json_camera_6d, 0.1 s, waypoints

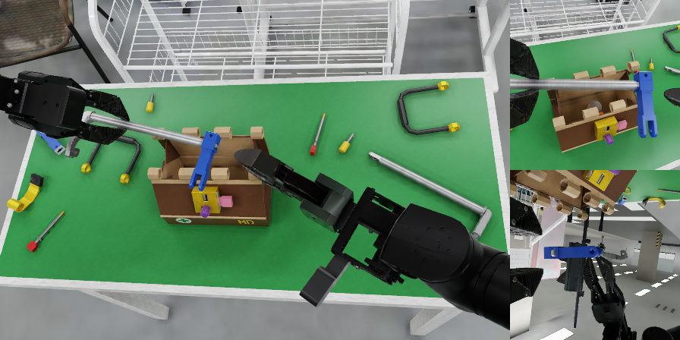R -13 -16 713, -83 -46 32, -21 -27 -94, 36. L -214 -74 763, 50 11 86, -24 97 1, 14. Camera 915, -16 -41 -90
{"right": {"position": [-0.013, -0.016, 0.713], "rotation": [-0.522, 0.844, -0.121, -0.215, -0.267, -0.939], "gripper": 0.036}, "left": {"position": [-0.214, -0.074, 0.763], "rotation": [0.832, 0.213, -0.512, -0.240, 0.971, 0.013], "gripper": 0.014}}

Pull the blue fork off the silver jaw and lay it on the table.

{"right": {"position": [-0.041, -0.029, 0.723], "rotation": [-0.517, 0.847, -0.123, -0.214, -0.267, -0.940], "gripper": 0.037}, "left": {"position": [-0.213, -0.074, 0.762], "rotation": [0.831, 0.215, -0.513, -0.242, 0.970, 0.015], "gripper": 0.000}}
